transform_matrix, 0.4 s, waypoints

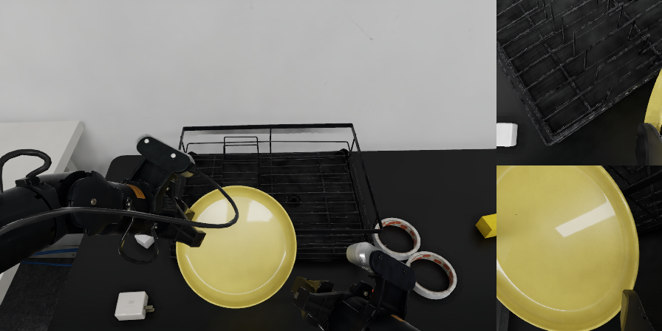R 222 -27 190, 69 46 -56, -5 -74 -67, 27. L 325 149 237, 48 -32 -82, -59 -80 -3, 3. Camera 13 40 679, 68 2 -73, -2 -100 -4
right matrix: 0.723 -0.047 0.689 0.222 -0.486 -0.743 0.459 -0.027 0.491 -0.667 -0.560 0.190; gripper: 0.027
left matrix: 0.647 -0.593 0.479 0.325 -0.499 -0.805 -0.323 0.149 0.577 -0.030 -0.816 0.237; gripper: 0.003

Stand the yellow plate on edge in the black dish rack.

right matrix: 0.482 0.280 0.830 0.273 -0.256 -0.861 0.439 -0.082 0.838 -0.424 -0.343 0.235; gripper: 0.028
left matrix: 0.245 -0.589 0.770 0.422 -0.649 -0.690 -0.321 0.133 0.721 -0.421 -0.551 0.323; gripper: 0.000
